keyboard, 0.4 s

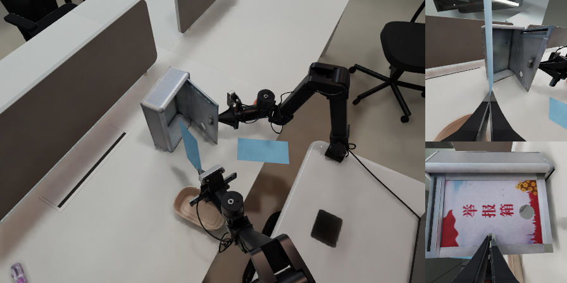R 18 820 615, -98 2 -19, 2 100 0, 5. L -39 803 388, -56 10 82, 83 1 56, 2. Camera 956, 0 85 53, 100 0 0

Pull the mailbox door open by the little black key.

R> d17 w36 q17 x5 L> d5 f49 w108 i1 e1 j1 x2
